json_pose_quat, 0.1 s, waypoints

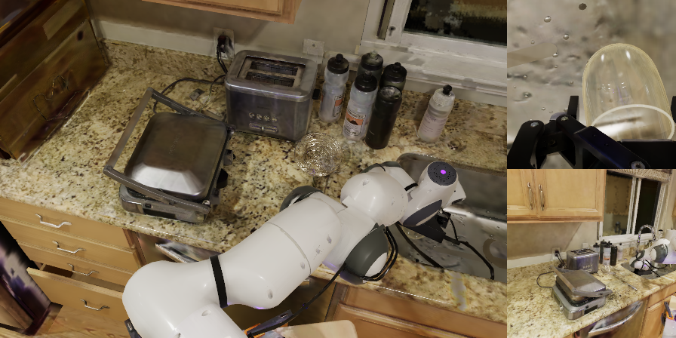R 462 -665 -125, 23 -19 -96, 63 78 0, 88. Camera -251 -59 1046, 64 -8 -77, -13 -99 0
{"arm": {"position": [0.462, -0.665, -0.125], "rotation": [0.141, 0.329, 0.932, -0.051], "gripper": 0.088}}

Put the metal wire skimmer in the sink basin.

{"arm": {"position": [0.445, -0.650, -0.044], "rotation": [0.139, 0.327, 0.933, -0.050], "gripper": 0.084}}
